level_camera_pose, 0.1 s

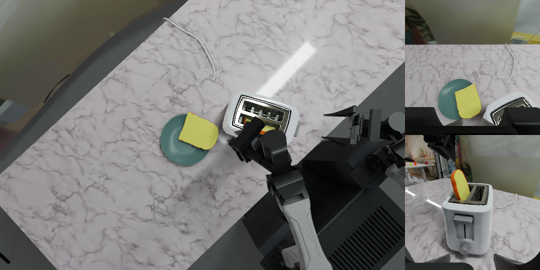R 383 1177 95, -98 14 11, 11 0 99, 68. L 79 1053 50, -66 57 50, 65 9 75, 30. Camera 1320, -1 100 6, 100 1 0
R596794274402514511511500599068 L520763263434557550565509575030

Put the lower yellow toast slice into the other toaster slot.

L513767263440551562579523557030
